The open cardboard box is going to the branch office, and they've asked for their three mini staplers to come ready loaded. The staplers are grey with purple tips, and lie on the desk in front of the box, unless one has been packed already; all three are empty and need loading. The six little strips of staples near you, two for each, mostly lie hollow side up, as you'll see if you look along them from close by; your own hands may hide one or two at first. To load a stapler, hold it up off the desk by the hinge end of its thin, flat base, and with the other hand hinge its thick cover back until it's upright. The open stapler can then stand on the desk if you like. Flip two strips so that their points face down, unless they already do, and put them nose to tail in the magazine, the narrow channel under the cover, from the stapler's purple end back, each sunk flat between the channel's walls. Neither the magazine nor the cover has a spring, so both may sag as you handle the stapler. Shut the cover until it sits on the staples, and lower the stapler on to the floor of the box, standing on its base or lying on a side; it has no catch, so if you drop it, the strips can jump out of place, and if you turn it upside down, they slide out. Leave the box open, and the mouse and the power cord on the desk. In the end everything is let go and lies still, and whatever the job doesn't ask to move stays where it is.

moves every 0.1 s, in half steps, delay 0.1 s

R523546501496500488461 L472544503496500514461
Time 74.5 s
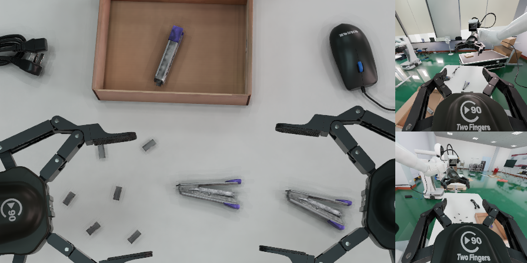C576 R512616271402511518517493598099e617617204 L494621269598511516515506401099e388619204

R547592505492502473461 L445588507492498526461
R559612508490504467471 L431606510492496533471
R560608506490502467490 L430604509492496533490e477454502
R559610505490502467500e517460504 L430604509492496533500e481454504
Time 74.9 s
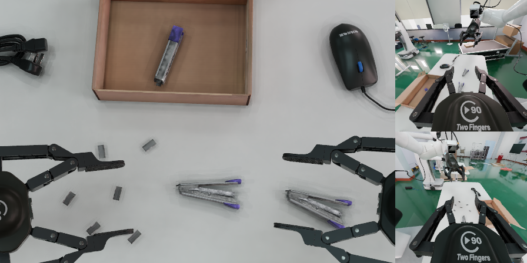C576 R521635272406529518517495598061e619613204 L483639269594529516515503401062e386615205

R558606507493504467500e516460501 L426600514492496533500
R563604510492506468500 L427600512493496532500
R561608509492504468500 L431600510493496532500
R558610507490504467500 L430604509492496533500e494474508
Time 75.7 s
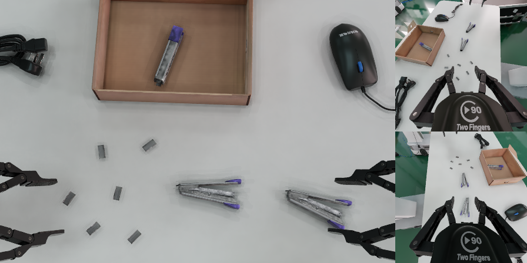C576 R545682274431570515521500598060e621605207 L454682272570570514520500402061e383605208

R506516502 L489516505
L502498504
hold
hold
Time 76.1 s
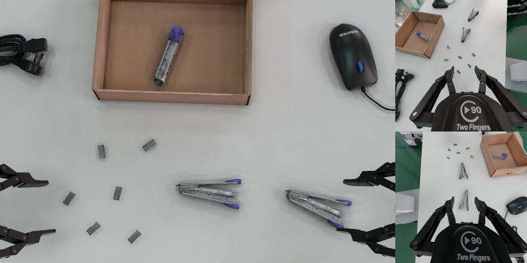C576 R548687274434574515522499598060e621605208 L451687273566574514520500402061e384605209

hold
hold
L504514491505484489464
L508530481513468477464
L494552458509460475475
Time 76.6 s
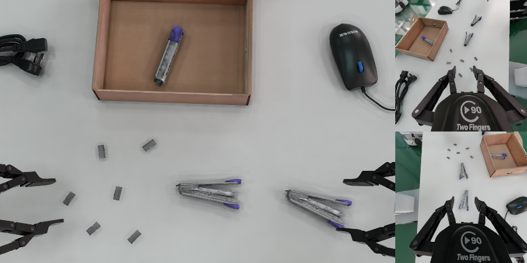C576 R548687274434574515522499598060e621606208 L454687275569568523527505404042e382607202

L490560450507460476493
L494558451506462473500
L498560448504460469500
L506560447501462465500
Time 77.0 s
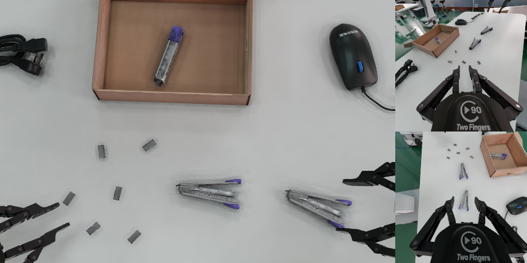C576 R548686274434574515522499598060e621606208 L454694270572551548551509415026e379611176

L513556451504466462500
L515530469502480475500
L516506487499492487500
L502492504
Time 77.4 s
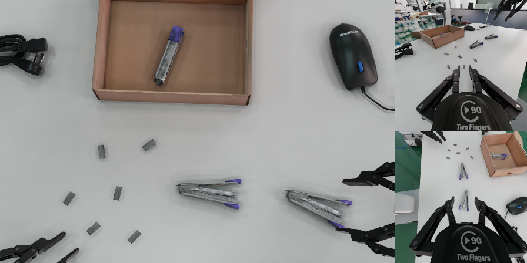C576 R548686274434574515522499598060e620606208 L455702263569536562567500426026e388625162

hold
hold
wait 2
L514514512
L526528522
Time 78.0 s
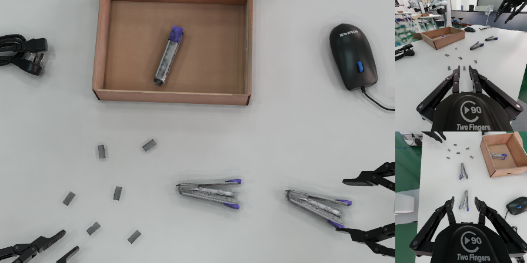C576 R548686274434574515522499598060e620606208 L456702263569535563567499426026e389626163

L535532528
L532532531
L522524522
L513514513
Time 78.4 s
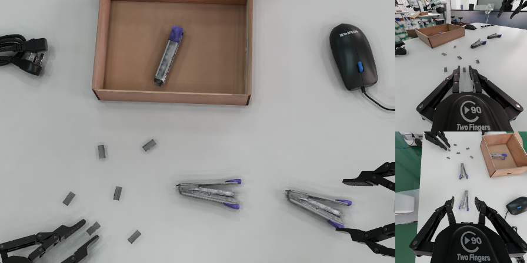C576 R548686274434574515522499598060e620606208 L461709268570535563567499426026e393632166

L504510505
L502508501
L501506498
L499506497
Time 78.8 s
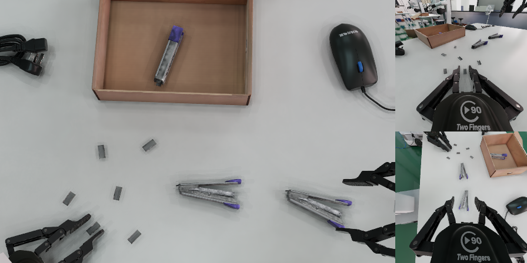C576 R548686274434574515522499598060e620606208 L463710269570535563567500426026e394634168

L498508496
L498506496
L499506497
L499506497
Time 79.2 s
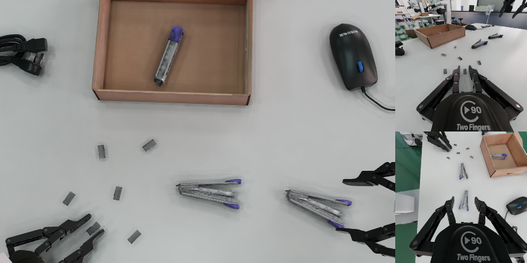C576 R548686274434574515522499598060e620606208 L463710269570534563567500426026e394634168

L498506496
L498506496
L499506497
L499504497
L499504497
L499504497
L499504497
L498504499
L498500499
L499498497
L499498497501502503481
L498498499502502501481
L497498501500500500488
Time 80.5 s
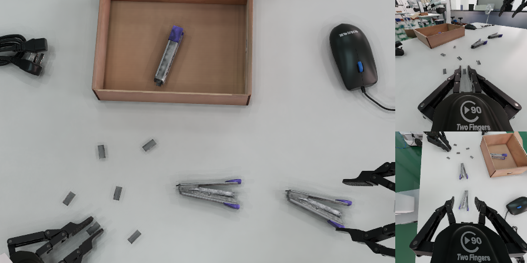C576 R548686274434574515522499598060e620606208 L463710269570535562567500425014e394634167

L497498505
L497498505
L496498502
L496498502
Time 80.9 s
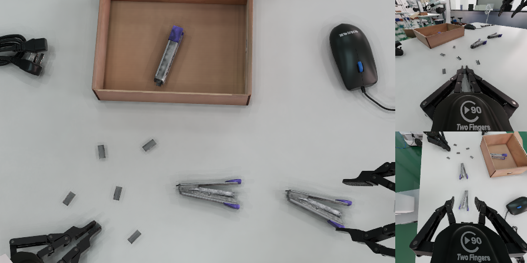C576 R548686274434574515522499598060e620606208 L463710269570535562567500425008e394634167

L498498503
hold
hold
L499484502
L500470500
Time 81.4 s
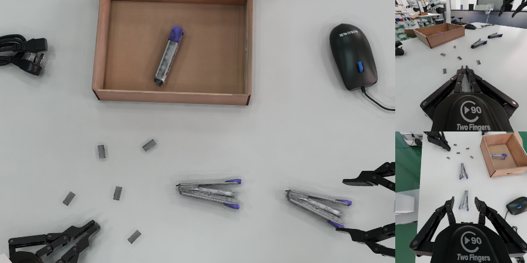C576 R548686274434574515522499598060e620606208 L462710269569536562567500426008e393633168

L514470504470492480500
L525478509440484460500
L524476518435482460500
L522474524437480461500
